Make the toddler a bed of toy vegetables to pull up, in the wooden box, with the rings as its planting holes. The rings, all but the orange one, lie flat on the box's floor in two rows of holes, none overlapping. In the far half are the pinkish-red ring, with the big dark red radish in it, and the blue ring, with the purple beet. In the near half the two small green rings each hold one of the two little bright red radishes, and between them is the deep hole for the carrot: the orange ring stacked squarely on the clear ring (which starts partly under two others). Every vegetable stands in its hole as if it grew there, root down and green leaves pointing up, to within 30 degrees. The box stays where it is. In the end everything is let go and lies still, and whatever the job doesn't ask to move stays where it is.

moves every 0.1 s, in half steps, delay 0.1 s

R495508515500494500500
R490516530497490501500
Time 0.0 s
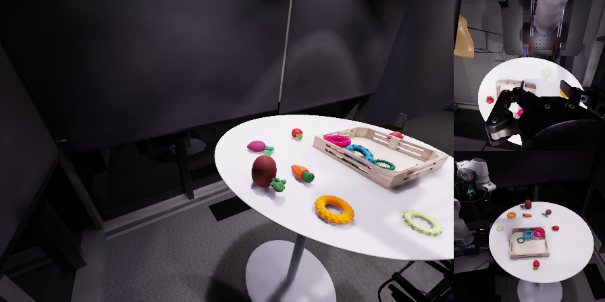C530 R632527324511599501413511452088e678462216

R481532565497480503487
R473548596494474504487
R465562625492468504466
R461568645491466501475
R459572659491464501476
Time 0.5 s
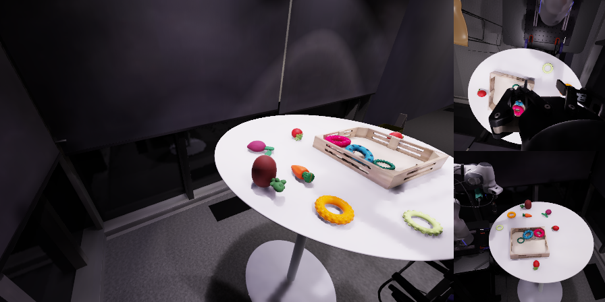C530 R627535339507600501420506440064e673454230

R456572667492462499486
R457574671492462499500
R455574670492462499500
R454574672492462499500
R451574671491462501500
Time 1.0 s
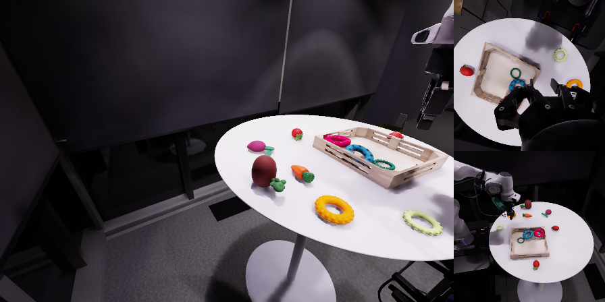C530 R620549366506600499436503423050e661447260

R448574672491462503500
R446576672492462506500
R447574668492464506500
R451572665492466504500
R459562646494470504500
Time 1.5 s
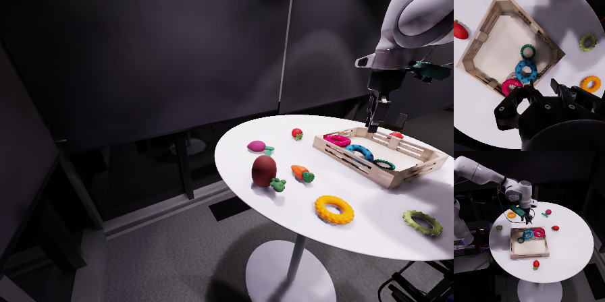C530 R612562390504600496453498412050e647452287

R467552628494472504500
R474540599494478504500
R480530575494482504500
R485524548494486504500
R489522526494490504500
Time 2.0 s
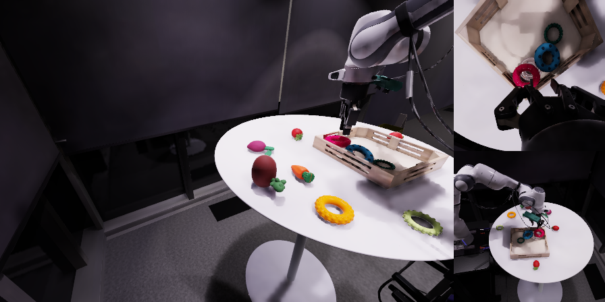C530 R607572409504600495467496406050e639462305

R492512512494494504500
R494504506494496504500
R494496504
R497492503
R497492503
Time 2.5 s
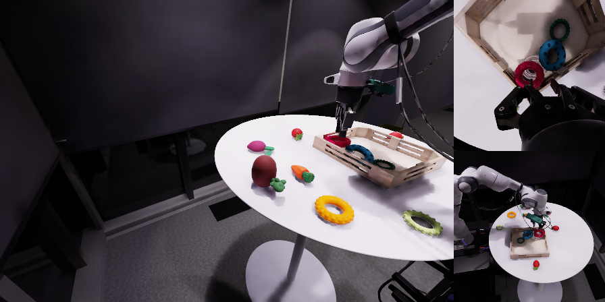C530 R606575412504600494469495405050e637465308

R497494503
R497496503
hold
hold
hold
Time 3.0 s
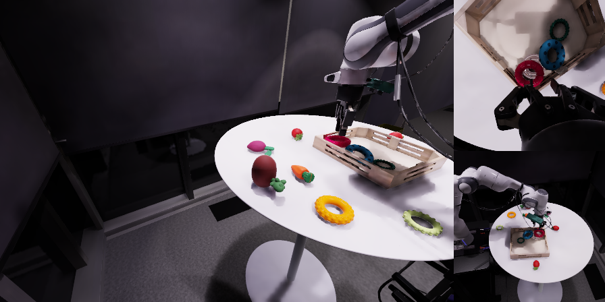C530 R606574412502600492470493405050e638466309

hold
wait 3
R508516496
R513532492499500504500
R514546490
R511556491
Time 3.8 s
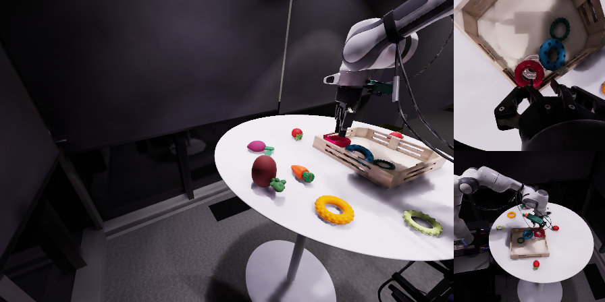C530 R606576412502600491470492405050e638466310

R506552494
R500544494
R498532493
R500524494
R502514494504500501492
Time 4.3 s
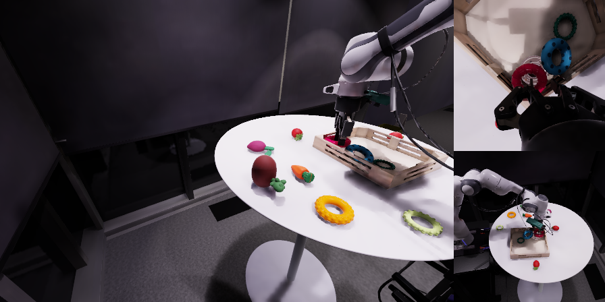C530 R607584411501599489470490405050e637469312

R501508496504500501492
R501506496504500501495
R501506496
R501506496
R503506497
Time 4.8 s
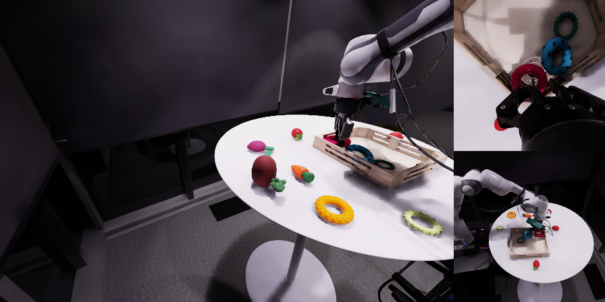C530 R607585411502599489471490405042e637469313

R503504497
R502502494
R502498494
R501494496
R501492496500500500460
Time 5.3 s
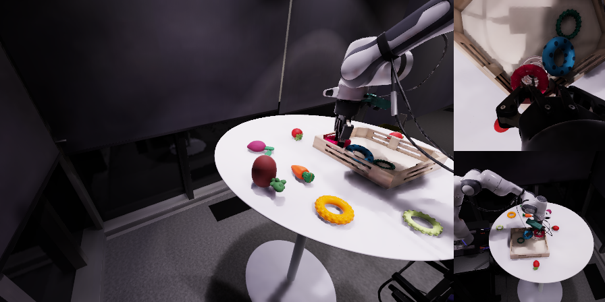C530 R607586411501600491470491405042e637469312

R501492496500500500460
R501494498500500500462
R501498498500500500471
R500500500500500500471
R500502500500500500471
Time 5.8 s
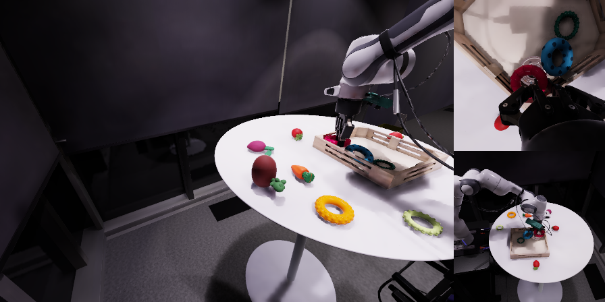C530 R607585410501600491470492405029e638467311

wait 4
R499480502
R499460502
R509446505500506500490
R518440504500512500490
R551454512501526498490
R578472519503540497490
R613492526504556495490
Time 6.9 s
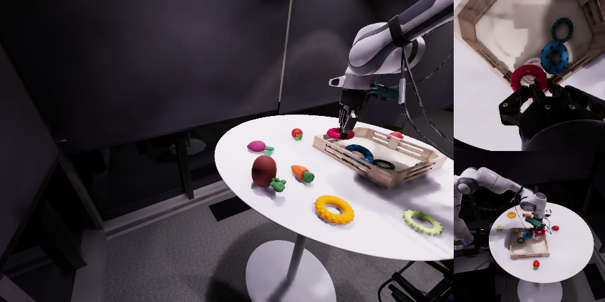C530 R610577413499600494465494406029e640465309

R639504531506566496490
R632524533508566496490
R618540530509562497490
R576554518507546498490
R540566513505532497490
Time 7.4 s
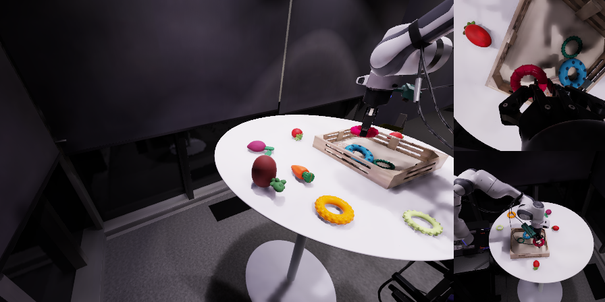C530 R636580418499600499432498426029e645465310

R511564510503518497490
R499558508501512496490
R497544510501508498490
R495532509501506498490
R495520509
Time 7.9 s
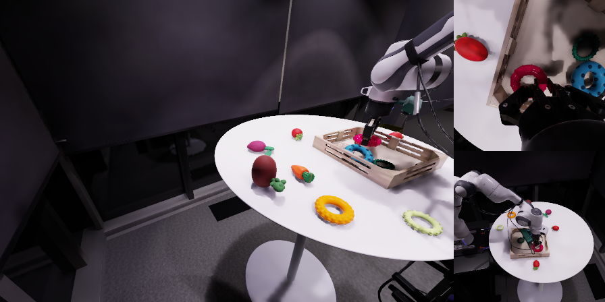C530 R638589418499600500428499431029e646467313

R495512509
R495508509
R495506509
R495506509
R495506509
R495506509
R496506507
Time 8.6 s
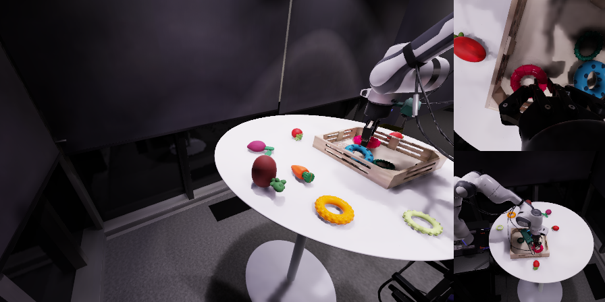C530 R638591419499600500427499432029e645468314

R498504508
R501500509
R504500508
R505500504
hold
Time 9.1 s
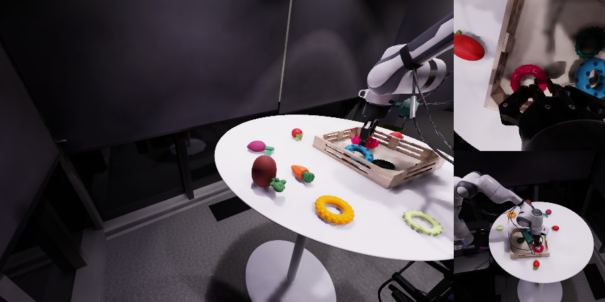C530 R637591420500600500426500432029e644468314

hold
hold
hold
hold
R499500497498500499514
R499500497498500499512
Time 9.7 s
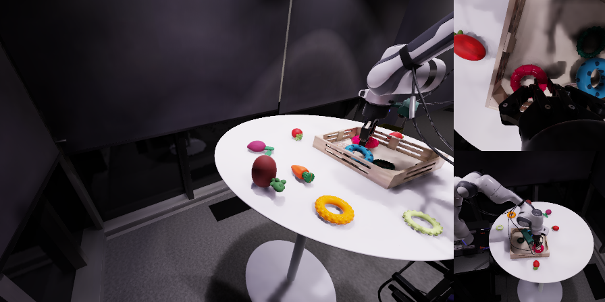C530 R638591420500600501426500432029e644469314

R499500497498500499512
R501498498498500499505
hold
hold
hold
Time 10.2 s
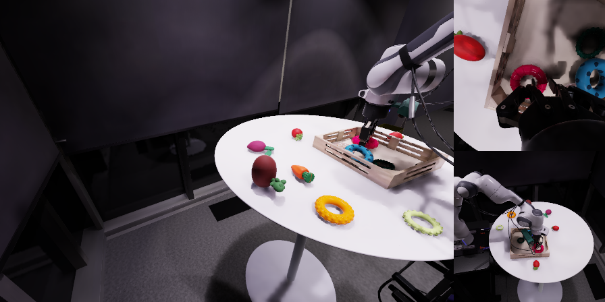C530 R638591420500600500426500432041e644469314

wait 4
R500480500
R500458500
R498434487500504500500
R495416469500506500500
R486416426502512501500
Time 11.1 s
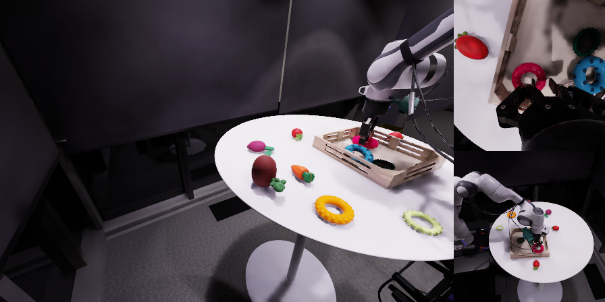C530 R637587420500600499426499433041e644467313

R480424388503518499500
R474450348501524498500
R472470322501526498500
R474488328503524499500
R479500344504522499500
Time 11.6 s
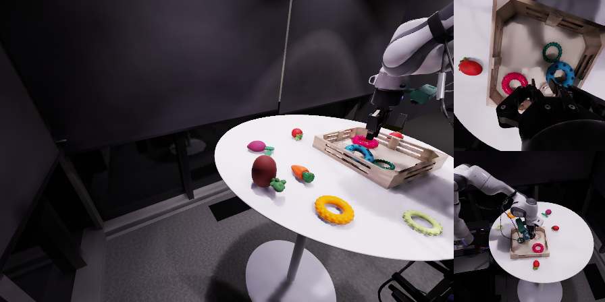C530 R631577403501600497417499444041e646457299

R488510374506518500500
R494516401508514501500
R500520435508508501500
R503522459508504501500
R504514476506500500500
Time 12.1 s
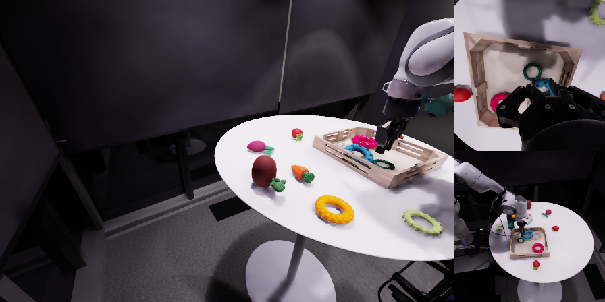C530 R628579385501600497411499454041e649451288

R503508484506498500500
R503500490506498500500
R502498492506498500500
R502498492506498500500
R502498492506498500500
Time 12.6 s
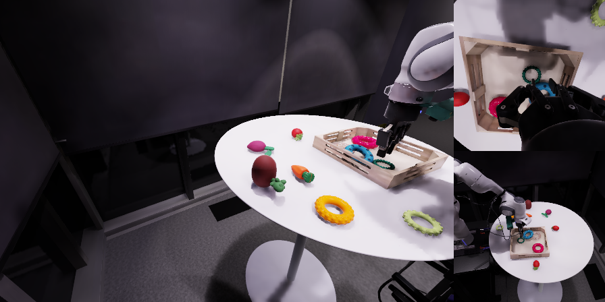C530 R629581384500600498411499454041e650451287

R501498490
R501496492
R498494493
R497496497
hold
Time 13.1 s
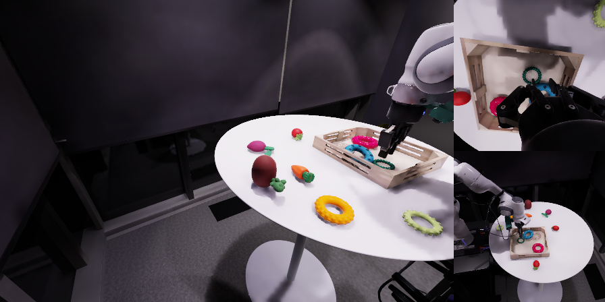C530 R629581383501600500411501454041e650450286

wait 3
R501502503
R503502503
R503502503
R503502503
R503502503
R503502503
R503502503
R503502503
R501502503
hold
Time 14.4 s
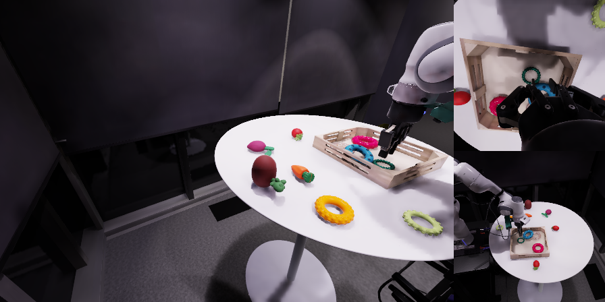C530 R629581383500600500411500454041e651450285

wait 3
R499518504
R497538503
R497552501
R498560499
R499552497
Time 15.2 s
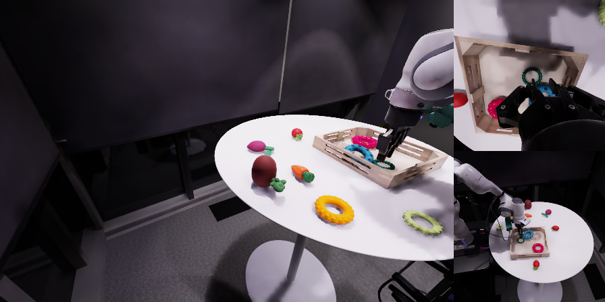C530 R629585383501600500411501453041e649451288

R497542497
R495530496
R493522496
R494512494500500506485
R496506494500500506485
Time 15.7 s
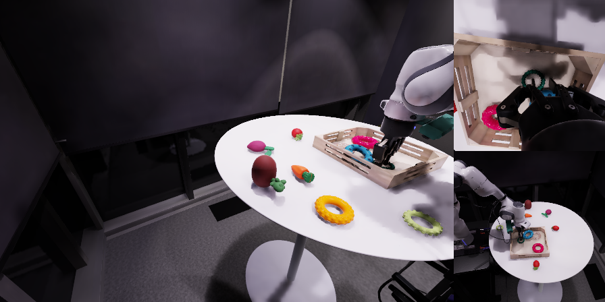C530 R629592384503600500412503453039e647454293

R496502494500500506489
R496500494
R496500492
R496500492
R498500493
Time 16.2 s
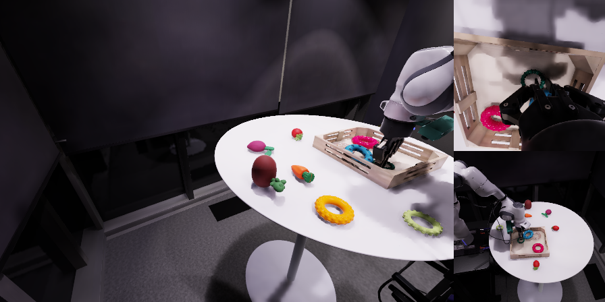C530 R629593384501600500411501454026e647454293

R500500494
R499498496
R499496496
R499496497
R501494498500500500474
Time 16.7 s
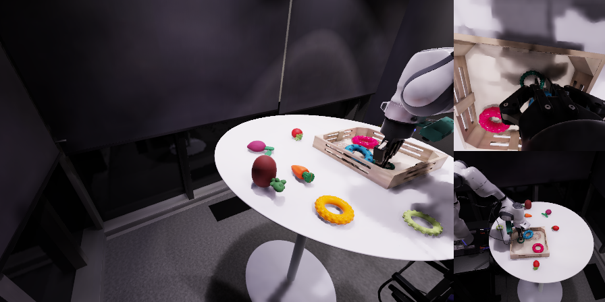C530 R629594383500600500411500453026e647454293

R501496498500500500474
R501496498500500500478
R501498498500500500485
R501498498500500500485
R500500500498500499485
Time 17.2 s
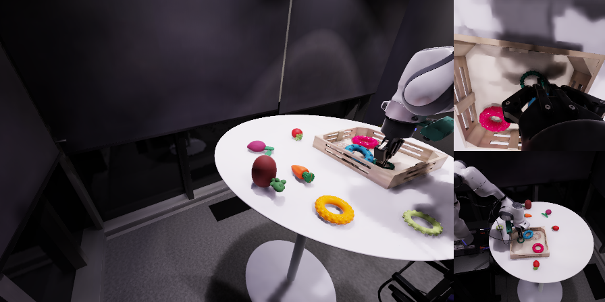C530 R629593383500600500411500453015e647454292

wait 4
R500482500
R502464501
R509446505
R516436509
R549448518
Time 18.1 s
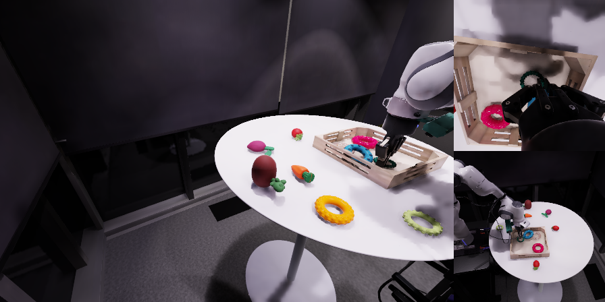C530 R628589382499600500411499454015e648453290

R577466527
R616484538
R641494546
R631500545
R612506543
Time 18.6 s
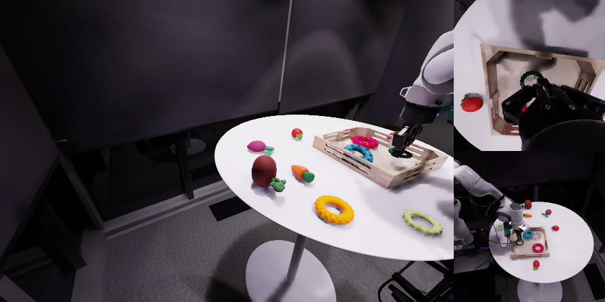C530 R644583387498600500411499454015e653451288

R569526533
R536542526
R512550521
R503552522
R503544524
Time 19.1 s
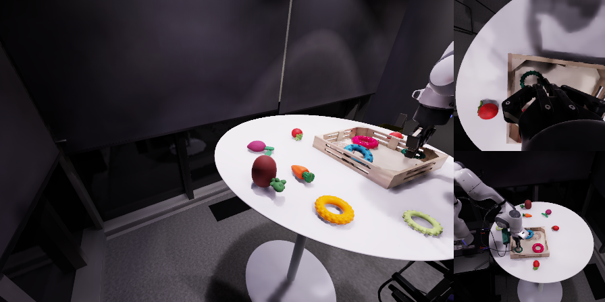C530 R656587389499600499411499454015e654453292

R500536525
R500524525
R498514525
R499508523
R499506523
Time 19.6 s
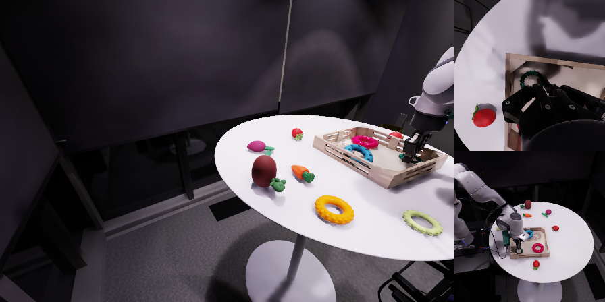C530 R656591389500600498411499454015e653454296

R500506521
R500508521
R499508516
R500508513
R499504508
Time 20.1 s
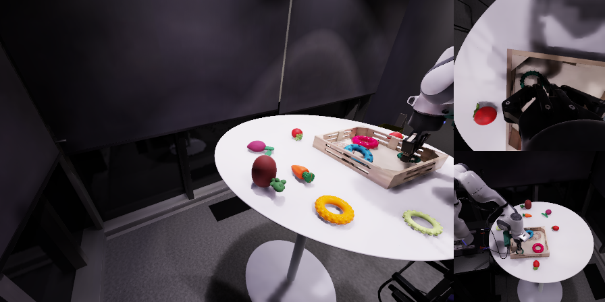C530 R657592391500600499411500454015e653455297

R499502504
hold
R497498497
R497498497
R497498497
R499498497
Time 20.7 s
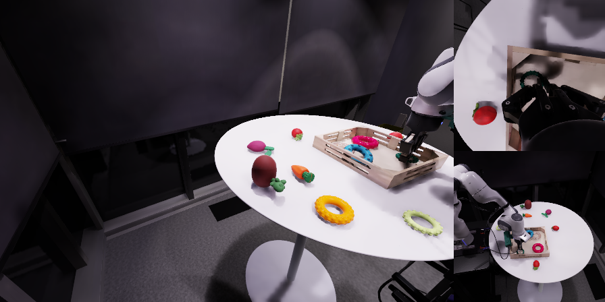C530 R656593392500600500412500453015e652456298

R501498496
R501498496
R501498496
R501498496
R501498496
R501498496
R501498496
R501498496
R501498496
R501498496
R501498496500500500514
R501498496500500500512
R501498496500500500512
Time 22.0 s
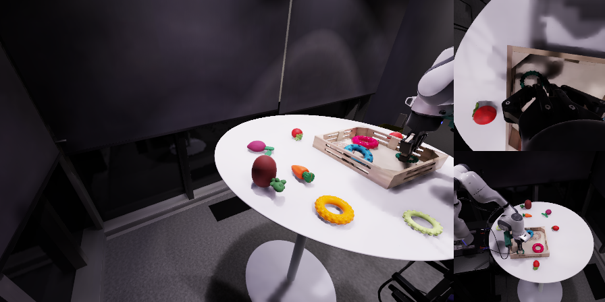C530 R656592392500600500412500453023e652456298

hold
hold
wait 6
R499482502
R499462502
R492440506500502500500
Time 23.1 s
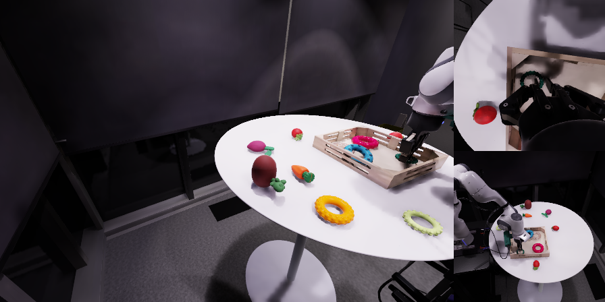C530 R656591392500600500412500453027e653455297

R485424506498504499500
R462416521497510497523
R440416537497514497523
R406434558497520497519
R384456574495524496510
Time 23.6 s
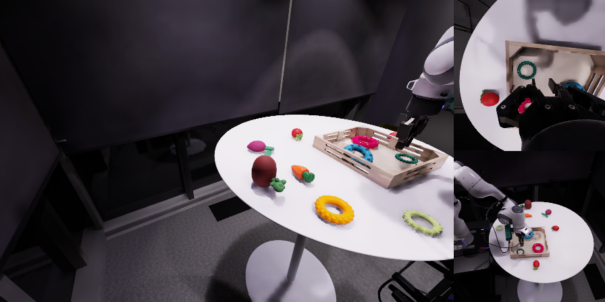C530 R649578395498600502410499457045e653453291

R375482581494526494500
R375504588494526494500
R393524583494524494500
R408532577493522496500
R431536562492518498500
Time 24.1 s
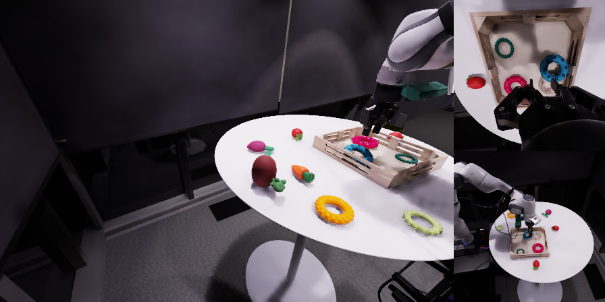C530 R627573406499600503405500470050e646456297

R445536552494516498500
R467536536494512498500
R479538525494510500500
R486530517494506500500
R489522513494506500500
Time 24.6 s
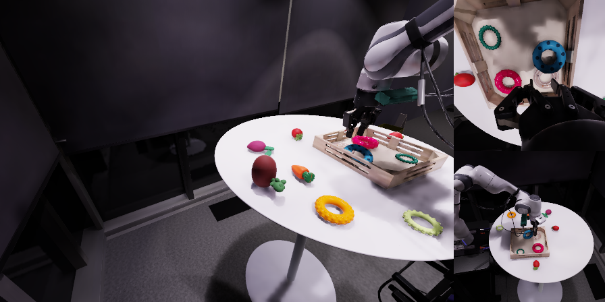C530 R620578412500600502403501476050e641461304

R490514511496504501500
R490510511496504501500
R491510510
R491510510496504501500
R492510506
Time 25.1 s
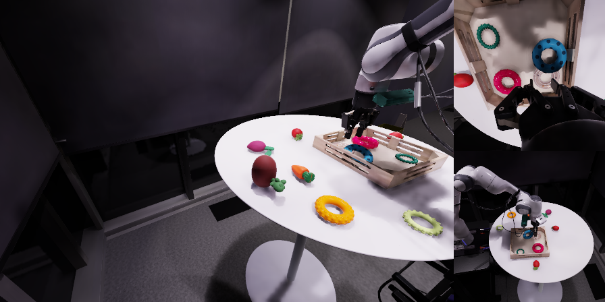C530 R619579413501600501403501477050e640462305

R494508504
R499504504
hold
hold
hold
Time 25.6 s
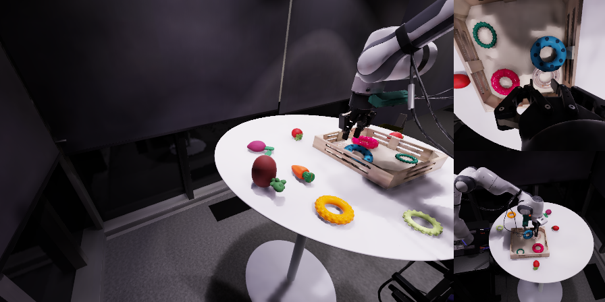C530 R618580414500600500402500478050e639464307

hold
R499500496
hold
hold
hold
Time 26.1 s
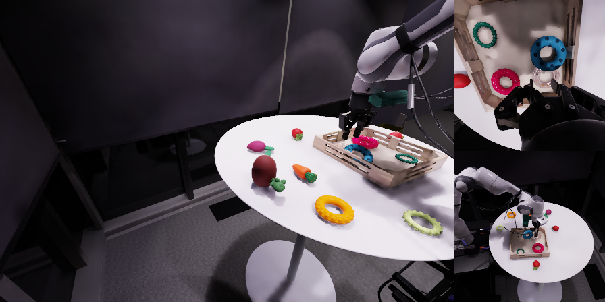C530 R618580414500600500402500478050e640464307

hold
hold
hold
hold
hold
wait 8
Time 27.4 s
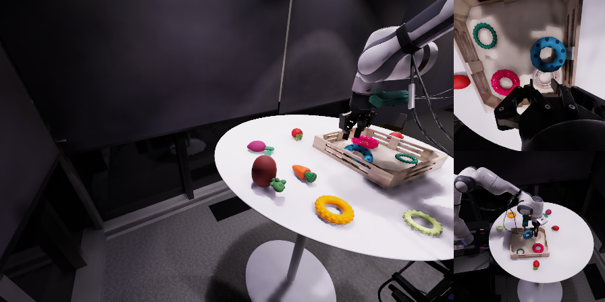C530 R619580413500600499402500478050e640464307

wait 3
R507518504
R514536509
R514550509
R513560511
R508558513
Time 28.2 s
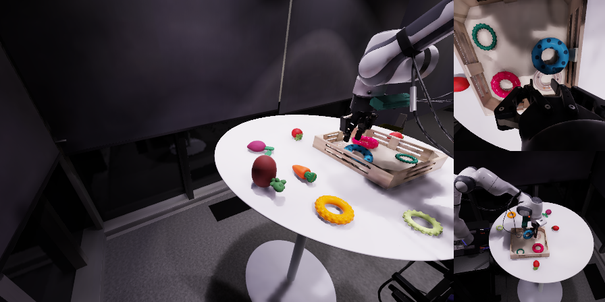C530 R620583413501600500402500479050e640464307

R504550514
R500540513
R500532513
R498522512501498503492
R498516512501498503492
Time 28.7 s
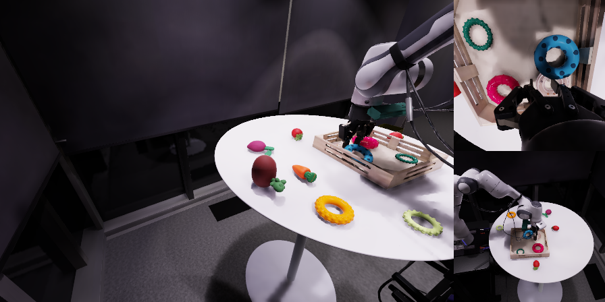C530 R621590413501600500402501479049e639466310

R498512512501498503495
R499512510
R499512510
R499510508
R499508508
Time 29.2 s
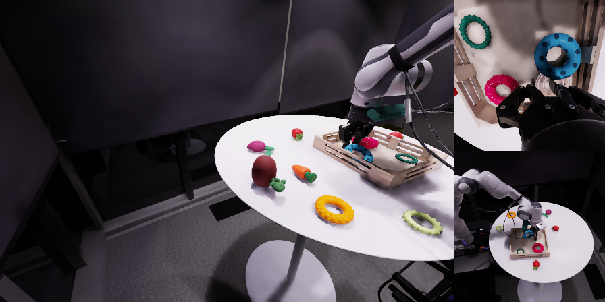C530 R621591413500600500402500478042e639467311

R499504508
R498500508
R498498508
R498496506500500500460
R499498504498500499460
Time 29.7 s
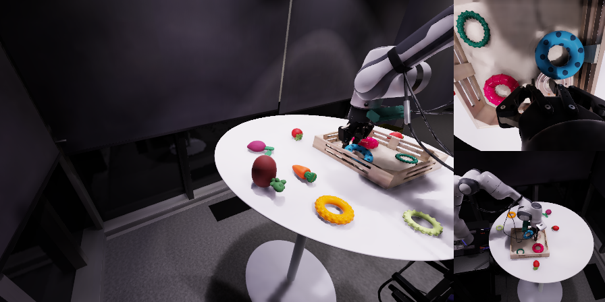C530 R621592414500600500402500478040e639467311

R500500500498500499462
R501500498498500499472
R501500496498500499473
R501500496498500499473
R501500496
R501500496
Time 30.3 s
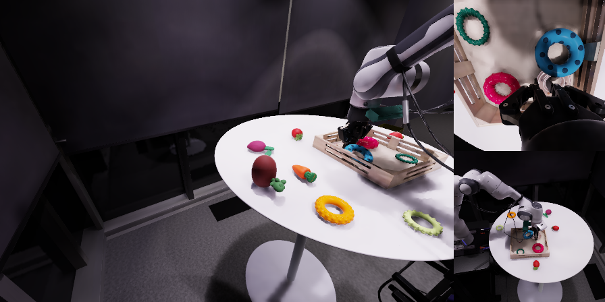C530 R620592415500600501402500478028e638468312

R501500496
hold
R510496514
R522494530
R532478550
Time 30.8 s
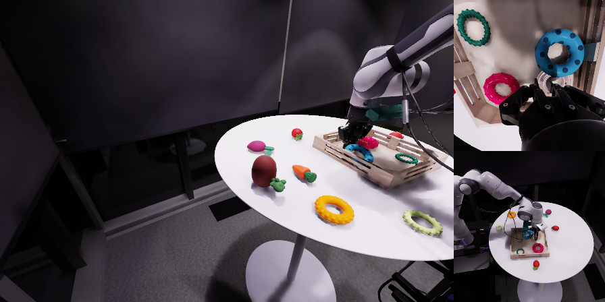C530 R621592415500600500402500478028e639468312

R540464565
R535436554500504500490
R527414538
R525410502502512501490
R529412469503518499490
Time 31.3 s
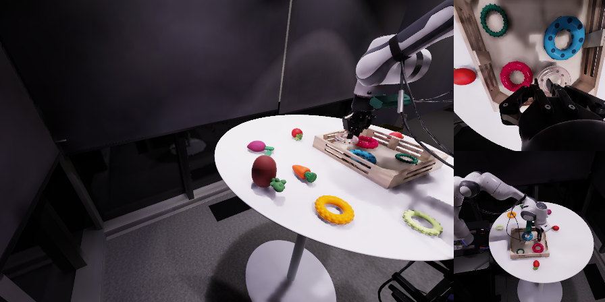C530 R627584423500600499402499480028e642469314

R544426422503530499490
R559440383501540498490
R573464347501546496490
R579478328501550496490
R575506327505548497490
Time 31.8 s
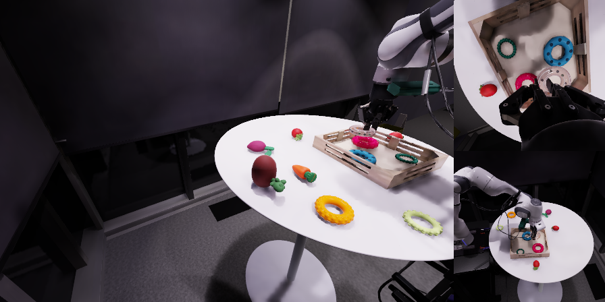C530 R636573412499600497400499499028e646460304

R570528331507548498490
R555554356507540498490
R543570381507532498490
R523570421507522498490
R512564451508516496490
